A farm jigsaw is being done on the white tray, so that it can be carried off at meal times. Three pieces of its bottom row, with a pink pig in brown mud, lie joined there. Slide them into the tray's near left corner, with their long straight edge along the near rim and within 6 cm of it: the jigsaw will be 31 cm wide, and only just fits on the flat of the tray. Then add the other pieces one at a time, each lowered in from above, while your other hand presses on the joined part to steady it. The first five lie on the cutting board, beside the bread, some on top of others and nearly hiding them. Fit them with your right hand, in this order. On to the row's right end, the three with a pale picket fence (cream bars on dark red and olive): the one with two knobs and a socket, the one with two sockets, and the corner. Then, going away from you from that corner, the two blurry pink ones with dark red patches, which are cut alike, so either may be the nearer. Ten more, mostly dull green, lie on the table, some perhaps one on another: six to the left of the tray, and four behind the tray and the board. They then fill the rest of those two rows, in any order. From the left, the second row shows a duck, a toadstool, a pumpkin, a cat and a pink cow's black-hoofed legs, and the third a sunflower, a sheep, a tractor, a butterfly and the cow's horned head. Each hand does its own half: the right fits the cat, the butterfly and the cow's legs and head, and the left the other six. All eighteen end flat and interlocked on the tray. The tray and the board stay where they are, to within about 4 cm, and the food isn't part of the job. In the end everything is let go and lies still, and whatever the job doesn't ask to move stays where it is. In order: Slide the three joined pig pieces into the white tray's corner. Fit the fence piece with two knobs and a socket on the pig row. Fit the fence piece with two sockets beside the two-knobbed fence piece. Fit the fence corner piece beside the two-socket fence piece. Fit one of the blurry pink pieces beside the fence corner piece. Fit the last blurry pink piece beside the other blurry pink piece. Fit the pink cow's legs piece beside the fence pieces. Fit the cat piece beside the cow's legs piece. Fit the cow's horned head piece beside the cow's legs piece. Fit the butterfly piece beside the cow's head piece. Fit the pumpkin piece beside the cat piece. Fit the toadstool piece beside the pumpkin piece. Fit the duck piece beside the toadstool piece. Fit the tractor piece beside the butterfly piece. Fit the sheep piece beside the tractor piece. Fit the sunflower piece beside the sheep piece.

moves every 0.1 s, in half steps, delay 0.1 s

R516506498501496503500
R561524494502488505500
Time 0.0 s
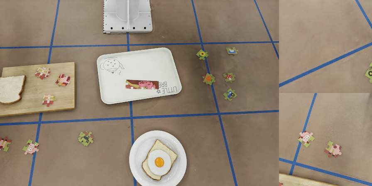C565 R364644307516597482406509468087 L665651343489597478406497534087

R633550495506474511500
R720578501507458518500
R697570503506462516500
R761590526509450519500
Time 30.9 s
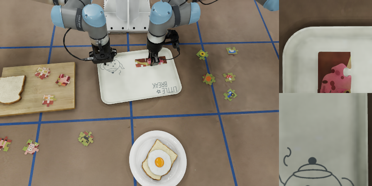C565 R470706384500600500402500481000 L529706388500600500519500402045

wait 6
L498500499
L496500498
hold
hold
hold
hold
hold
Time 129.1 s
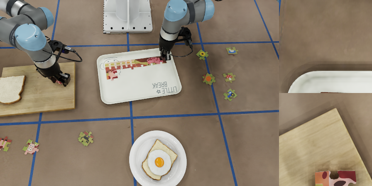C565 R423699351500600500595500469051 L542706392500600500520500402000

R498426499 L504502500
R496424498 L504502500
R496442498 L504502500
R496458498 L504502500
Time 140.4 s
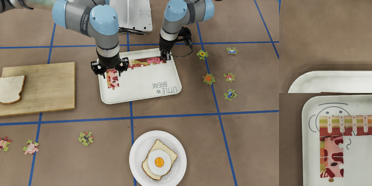C565 R483679351500600500598500518060 L542706392500600500520500402000

L504502500
L504502500
L504502500
L504502500
R497500497 L504502500
R491504485500496500500 L504502500
R482510471499490502500 L504502500
R468516449499482502500 L504502500
R451524427499474502500 L504502500
R435530409499466502500 L504502500
R419536391501460503500 L504502500
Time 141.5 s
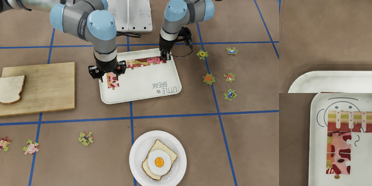C565 R479681347499600500597501525060 L542706392500600500520500402000

R404540375501452503500 L504502500
R387542364501448503500 L504502500
R369544354502442501500 L504502500
R355542348502440501500 L504502500
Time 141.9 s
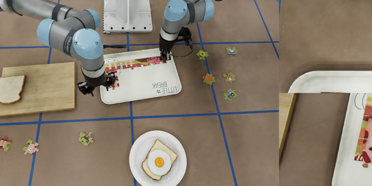C565 R469686333498600500590502543060 L542706392500600500520500402000

R339540343502436501500 L504502500
R326538344502436501500 L504502500
R315534348503434499500 L504502500
R307530353503434499500 L504502500
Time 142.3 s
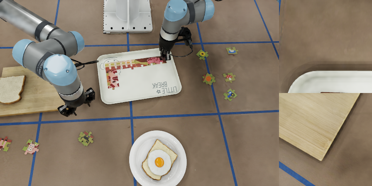C565 R451691315497600501576501564060 L542706392500600500520500402000

R301524361501434498500 L504502500
R299520371501436498500 L504502500
R300516383501438498500 L504502500
R305512396499442497500 L504502500
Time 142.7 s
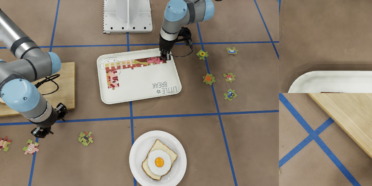C565 R428695298498600501556500583060 L542706392500600500520500402000

R315508409500446496500 L504502500
R329504422500450496500 L504502500
R345502435500456496500 L504502500
R366500446499462497500 L504502500
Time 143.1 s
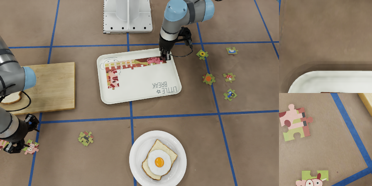C565 R406696287499600501535500594060 L542706392500600500520500402000

R391498459499470497500 L504502500
R421498470498480499500 L504502500
R447498481500488500500 L504502500
R468498488500494500500 L504502500
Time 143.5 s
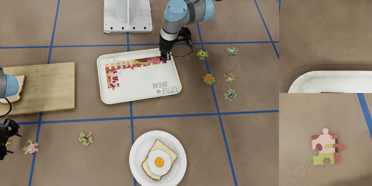C565 R393696282500600500522500597060 L542706392500600500520500402000

R482498492 L504502500
R489498495 L504502500
R493498495 L504502500
R495498496 L504502500
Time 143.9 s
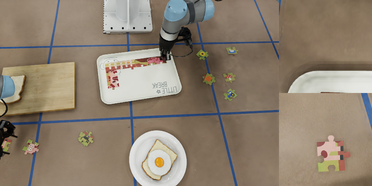C565 R390696281499600501521500598060 L542706392500600500520500402000

R497498497 L504502500
L504502500
L504502500
L504502500
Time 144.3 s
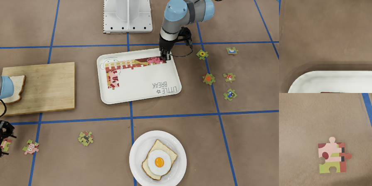C565 R389696281500600501521500598060 L542706392500600500520500402000

L504502500
L504502500
R484520502500496500500 L504502500
R450558509500492500500 L504502500
R432576512500490500500 L504502500
R435570513500492500500 L504502500
R453554512 L504502500
R472534510 L504502500
